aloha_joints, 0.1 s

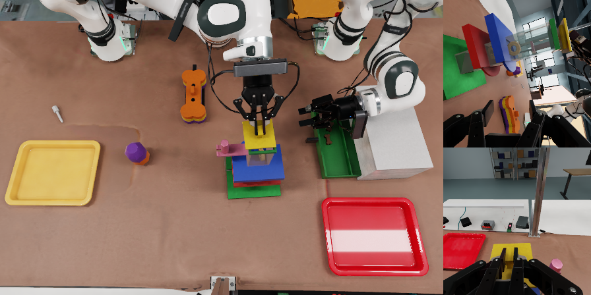R joints 32 35 35 -76 -84 122 92, 577 106 386, 86 7 -51, 8 -100 0, 17. L joints 7 5 -10 -144 -92 107 74, 459 264 227, 14 -97 -21, -22 -24 95, 62. Camera 874 25 1039, -35 -3 -93, -1 100 -2
[0.121, 0.091, -0.175, -2.508, -1.607, 1.872, 1.288, 0.71, 0.554, 0.619, 0.612, -1.333, -1.464, 2.124, 1.600, 0.19]

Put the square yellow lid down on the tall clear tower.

[0.121, 0.091, -0.175, -2.508, -1.607, 1.872, 1.288, 0.70, 0.589, 0.673, 0.601, -1.262, -1.482, 2.095, 1.593, 0.00]
